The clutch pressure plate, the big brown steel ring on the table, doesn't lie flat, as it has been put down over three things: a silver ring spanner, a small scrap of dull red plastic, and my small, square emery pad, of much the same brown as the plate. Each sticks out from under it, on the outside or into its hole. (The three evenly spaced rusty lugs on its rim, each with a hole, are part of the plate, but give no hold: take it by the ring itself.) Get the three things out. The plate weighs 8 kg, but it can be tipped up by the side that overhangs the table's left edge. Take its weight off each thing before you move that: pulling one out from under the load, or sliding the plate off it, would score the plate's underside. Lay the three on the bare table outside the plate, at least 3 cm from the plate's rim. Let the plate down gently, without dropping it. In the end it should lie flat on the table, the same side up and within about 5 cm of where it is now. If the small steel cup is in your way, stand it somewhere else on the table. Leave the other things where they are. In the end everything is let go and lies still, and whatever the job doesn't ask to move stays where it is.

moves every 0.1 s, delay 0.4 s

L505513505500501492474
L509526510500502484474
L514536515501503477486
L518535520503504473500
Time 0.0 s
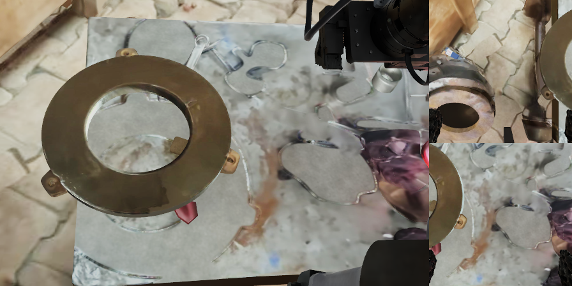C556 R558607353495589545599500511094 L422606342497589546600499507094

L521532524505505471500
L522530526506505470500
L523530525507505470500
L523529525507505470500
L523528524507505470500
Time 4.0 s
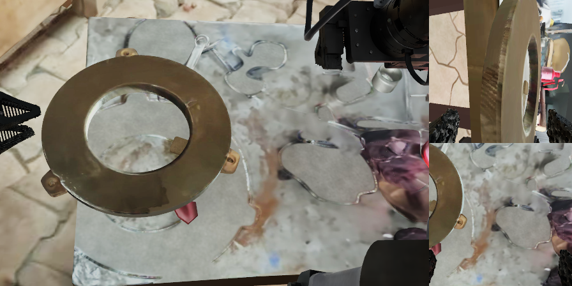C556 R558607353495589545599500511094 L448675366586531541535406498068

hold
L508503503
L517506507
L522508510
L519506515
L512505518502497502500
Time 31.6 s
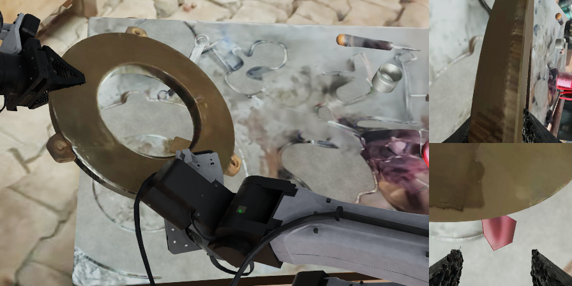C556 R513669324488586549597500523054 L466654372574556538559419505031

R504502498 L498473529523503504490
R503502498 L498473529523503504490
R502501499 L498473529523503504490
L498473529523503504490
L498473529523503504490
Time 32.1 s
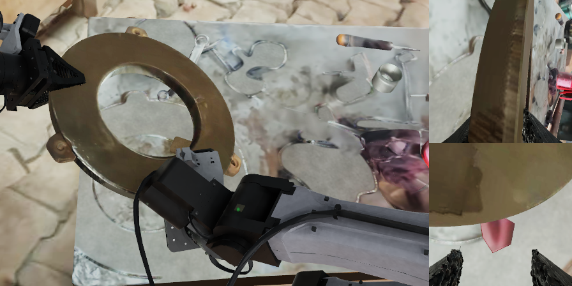C556 R513668324489586550597499522054 L466654372574556538559419505031

L497473529523503504490
L497473529523503504490
R499503500 L497473529523503504490
R498506501 L498473529523503504490
R498507501 L498473528523503504490
R497510502 L498473529523503504490
R496511503500499500500 L498473529523503504490
R496512504 L498473529523503504490
R497513504 L498473529523503504490
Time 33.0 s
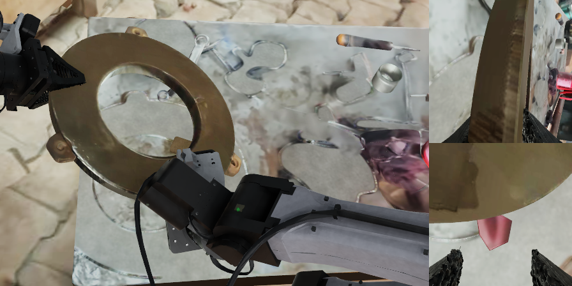C556 R514669324490587549597498522054 L466654372574556538559419505031

R497514504 L497473529523503504490
R497513504 L498473529523503504490
R497513504 L498473529523503504490
R496513504 L498473529523503504490
R496513504 L497473529523503504490
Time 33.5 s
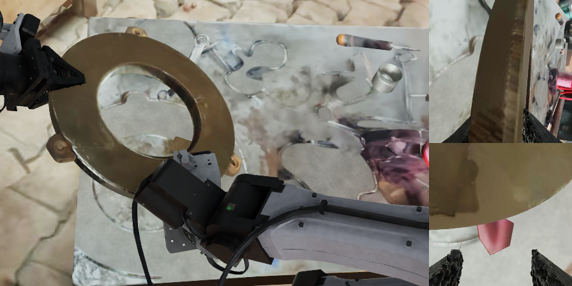C556 R514671324492587549598497522054 L466654372574556538559419505031

R497513504 L497473529523503504490
R497513504 L498473529523503504490
R497513503 L498473529523503504490
R497511502 L498473529523503504490
R496508500 L498473529523503504490
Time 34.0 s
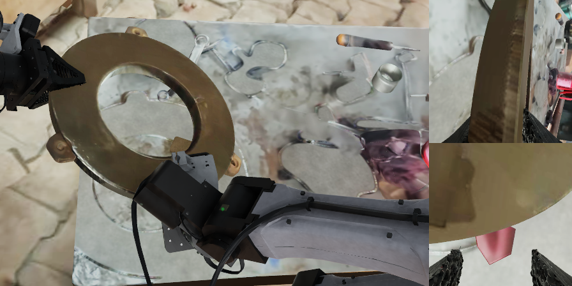C556 R513674326492587549598497521054 L466654372574556538559419505031

R497506500 L498473529523503504490
R497507499 L498473529523503504490
R498507498 L498473529523503504490
R498507498 L497473529523503504490
R499506498 L497473529523503504490
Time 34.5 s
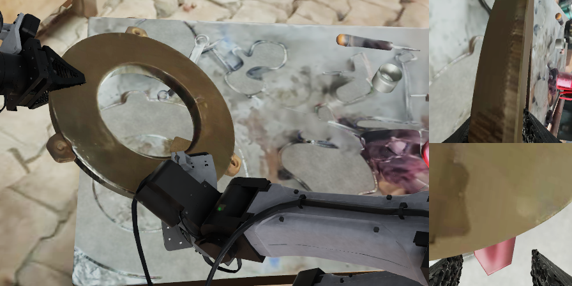C556 R513676327492586550598497521054 L466654372574556538559419505031

R498504499 L498473529523503504490
R498504501 L498473528523503504490
R499506502 L498473529523503504490
R500506502 L498473529523503504490
R500507501 L498473529523503504490
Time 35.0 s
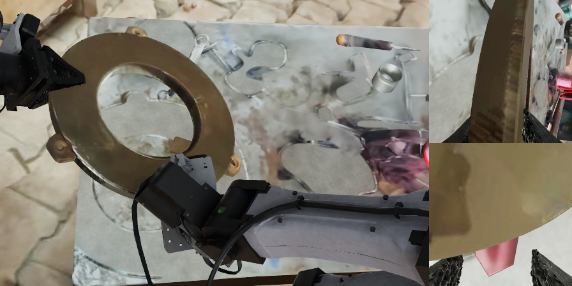C556 R513677327491587549597497522054 L466654372574556538559419505031

R500507501499500500500 L497473529523503504490
R501507500 L497473529523503504490
R503509498498500498500 L498473529523503504490
R505512495498500497500 L498473528523503504490
R508514493497500496500 L498473529523503504490
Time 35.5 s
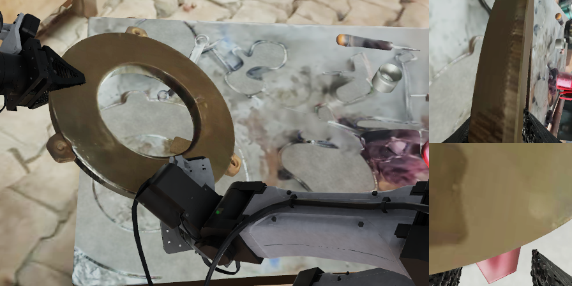C556 R512680327490587548597498523054 L466654372574556538559419505031

R510516491496500495500 L498473529523503504490
R500500500500500500500 L498473529523503504490
R500500500 L497473529523503504490
L497473529523503504490
L498473529523503504490
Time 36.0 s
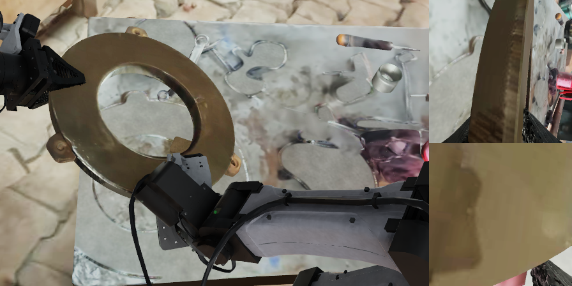C556 R511680329488586550597500523054 L466654372574556538559419505031

R501501499499500500495 L498473528523503504490
R501500499499500500495 L498473529523503504490
R501500498499500500492 L498473529523503504490
R501501498499500500492 L498473529523503504490
R501501498500500500492 L497473529523503504490
R501501498500500500492 L497473529523503504490
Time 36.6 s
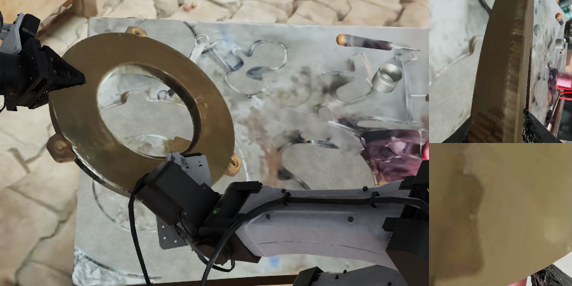C556 R510680329488585551597500523051 L466654372574556538559419505031

R501501498500500500492 L498473529523503504490
R501501498500500499492 L498473528523503504490
R502498496500500500495 L498473529523503504490
R503495494500501499495 L498473529523503504490
R503495494500501499506 L498473529523503504490
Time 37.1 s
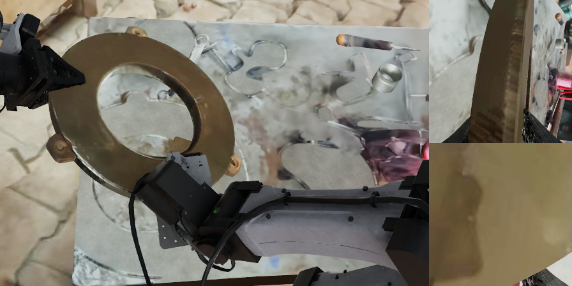C556 R510680330488585551597500523039 L466654372574556538559419505031

R502495496 L497473529523503504490
R501495499 L497473529523503504490
R501495500 L498473529523503504490
R501495500 L498473528523503504490
R501495500 L498473529523503504490
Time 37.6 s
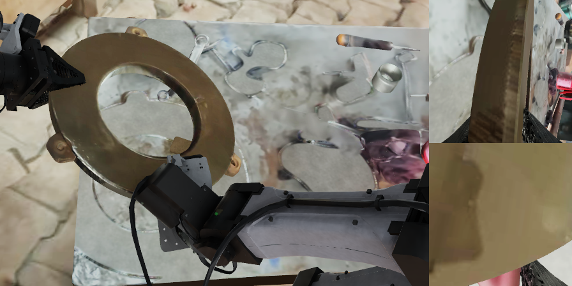C556 R511680328488586550597500524038 L466654372574556538559419505031

R500495501 L498473529523503504490
R499495503 L498473529523503504490
R499495504 L497473529523503504490
R498495504 L497473529523503504490
R498495504 L498473529523503504490
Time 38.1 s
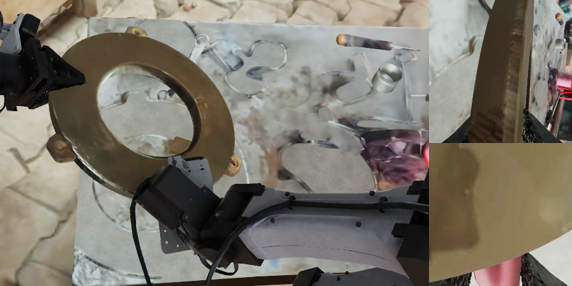C556 R511680327489586549597500523038 L466654372574556538559419505031

R497496504 L498473529523503504490
R497497503 L498473529523503504490
R497498502 L498473529523503504490
R498499501 L498473529523503504490
R498499501 L497473529523503504490
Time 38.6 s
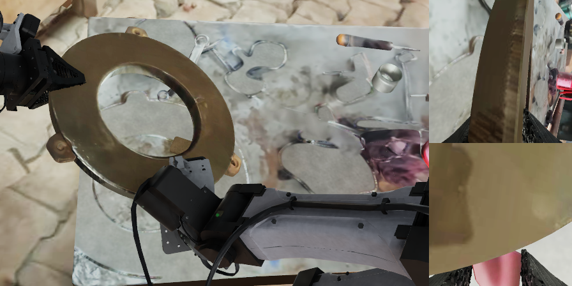C556 R512679327490586550597499522038 L466654372574556538559419505031

L497473529523503504490
L498473529523503504490
L498473529523503504490
L498473529523503504490
L498473529523503504490
L498473529523503504490
L497473529523503504490
L497473529523503504490
L498473529523503504490
R501498497 L498473528523503504490
R503497493 L498473529523503504490
R505497490 L497473529523503504490
R511499487 L498473529523503504490
R518503485498501496500 L498473529523503504490
R522506484497501495500 L498473529523503504490
R528507486496502494500 L498473529523503504490
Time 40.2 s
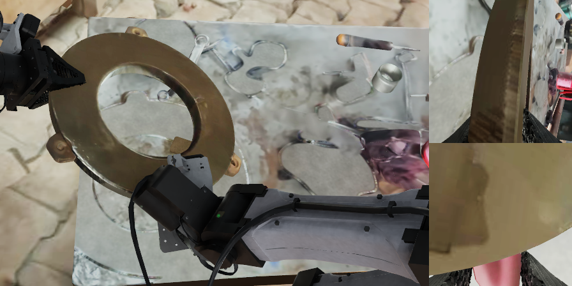C556 R510677327486584552597501523038 L466654372574556538559419505031

R533509487496502493500 L497473529523503504490
R540509492496503492500 L497473529523503504490
R545509495496503492500 L498473529523503504490
R549509498495502491500 L498473529523503504490
R548510497494499490500 L498473529523503504490
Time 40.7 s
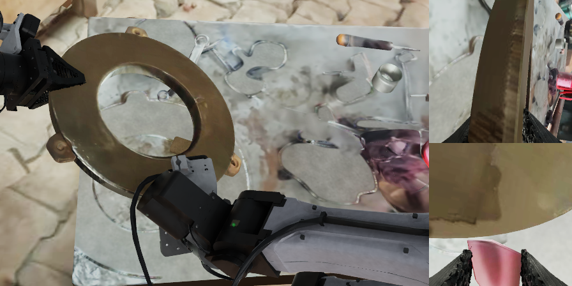C556 R510673325482583553597506524038 L466654372574556538559419505031

R545512495493497490500 L498473529523503504490
R542514494492496491500 L498473529523503504490
R538516495491494492500 L498473529523503504490
R534517497491493493500 L497473529523503504490
R529517500491492494500 L497473529523503504490
